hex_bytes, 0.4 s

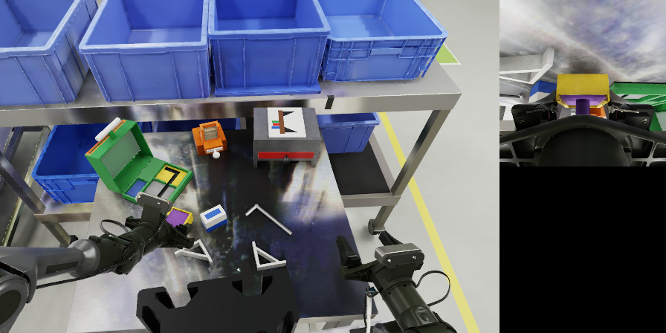R 237 620 335, -21 24 95, -98 -12 -18, 85. L -181 700 422, 26 67 69, -94 0 35, 56. Camera 739, 0 76 66, 100 0 0

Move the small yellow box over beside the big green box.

8008008008008008000008658118757F58057E2D22
